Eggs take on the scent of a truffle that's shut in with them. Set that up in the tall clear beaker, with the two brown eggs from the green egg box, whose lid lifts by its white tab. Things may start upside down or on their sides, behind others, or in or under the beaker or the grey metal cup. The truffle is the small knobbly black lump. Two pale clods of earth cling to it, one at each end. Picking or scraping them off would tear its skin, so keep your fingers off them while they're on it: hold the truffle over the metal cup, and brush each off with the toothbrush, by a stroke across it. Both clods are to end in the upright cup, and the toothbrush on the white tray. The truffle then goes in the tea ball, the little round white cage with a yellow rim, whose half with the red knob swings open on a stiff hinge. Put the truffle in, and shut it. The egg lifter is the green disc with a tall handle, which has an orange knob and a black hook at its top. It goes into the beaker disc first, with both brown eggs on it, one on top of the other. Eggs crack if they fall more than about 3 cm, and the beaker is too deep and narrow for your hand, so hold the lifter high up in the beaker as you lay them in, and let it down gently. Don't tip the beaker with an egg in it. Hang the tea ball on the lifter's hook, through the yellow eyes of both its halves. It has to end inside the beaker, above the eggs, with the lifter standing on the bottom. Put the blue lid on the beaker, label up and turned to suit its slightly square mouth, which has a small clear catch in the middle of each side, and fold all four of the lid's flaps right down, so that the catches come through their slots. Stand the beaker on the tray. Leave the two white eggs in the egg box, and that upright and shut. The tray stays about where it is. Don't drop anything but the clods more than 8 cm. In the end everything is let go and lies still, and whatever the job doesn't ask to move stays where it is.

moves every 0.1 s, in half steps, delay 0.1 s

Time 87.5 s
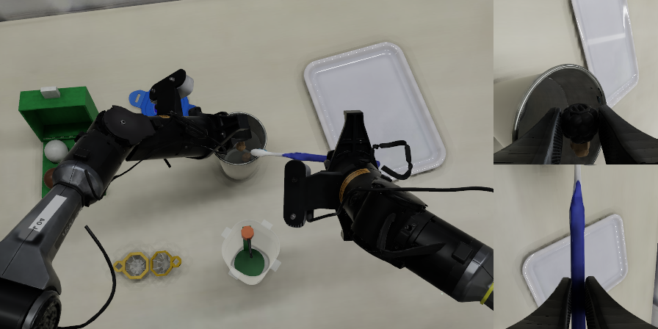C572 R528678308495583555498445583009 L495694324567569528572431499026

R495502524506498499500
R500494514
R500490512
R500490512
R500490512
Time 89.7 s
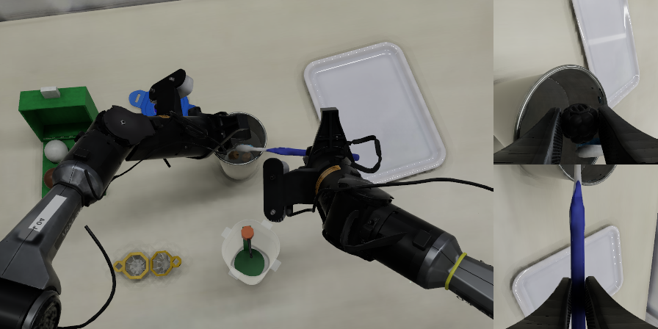C572 R522683312496582557496443582009 L495694324567569528572431499026

R486506498
R494500499
R494498497
R511488493
R528476490
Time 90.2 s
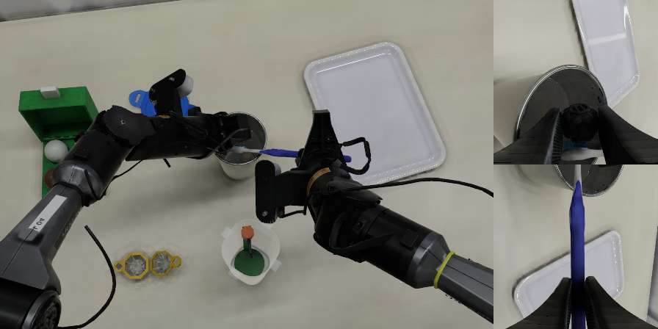C572 R520684312496582557496443582009 L495694324567569528572431499026

R542462488
R551456485
R542474486
R530490488
R517500490
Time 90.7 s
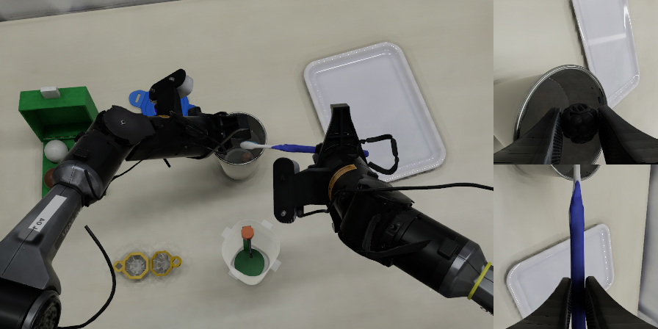C572 R525677311493581559495441580009 L495694324567569528572431499026

R511502491
R509504493
R507504495
R505504497
R504502499
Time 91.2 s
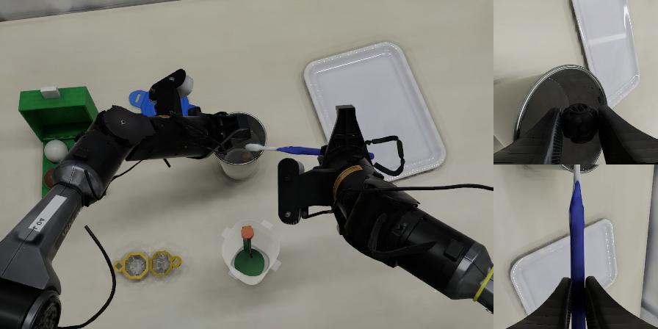C572 R526677310494581558496442581009 L495694324567569528572431499026

hold
hold
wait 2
L488472498
L478446497
R511504510499512508500 L444430482506508513500
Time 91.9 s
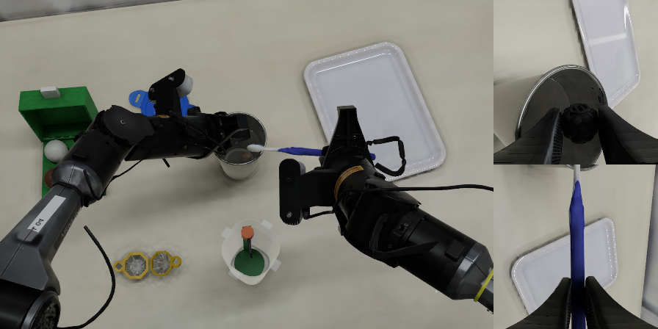C572 R527677310495582558496442582009 L493692324566570528573432498026

R522506519498526516500 L420424467513518524500
R530516530496546528500 L412466438514534542500
R531522541497560538500 L413512413513542556500
R526536548496570542500 L427562397506550563500
R521550551494572542500 L438590389500554563500
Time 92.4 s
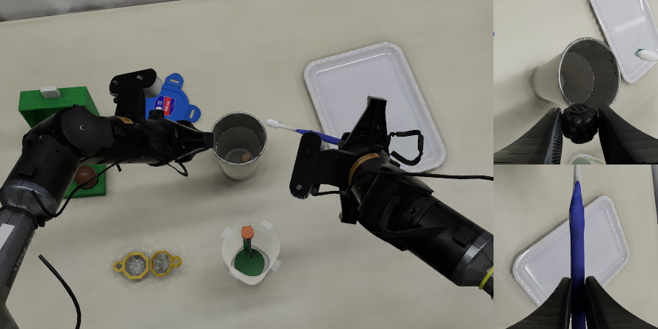C572 R534680316500583556530446579009 L477686313549584524586456477026

R517560553495574540500 L447596388498560560500
R513564554495574540500 L444594390498562556500
R513564556499574540500 L434582394499566552500
R512562560503574539500 L425574401501568549500
R512564558505574539500 L415560412502568545500
